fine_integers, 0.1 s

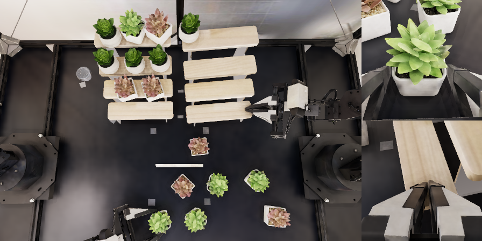R 168 -209 67, 11 86 -49, 99 -14 -1, 0. L -154 66 29, 30 -89 -35, -95 -32 1, 57. Camera -4 -4 713, 21 0 -98, 0 -100 0
16777,-20904,6684,-17006,-14772,-9862,0,-15429,6584,2904,17397,-12434,12048,5733

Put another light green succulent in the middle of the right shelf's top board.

16572,-21091,6229,-17112,-14928,-9657,0,-15420,6546,2824,17382,-12455,12053,5820
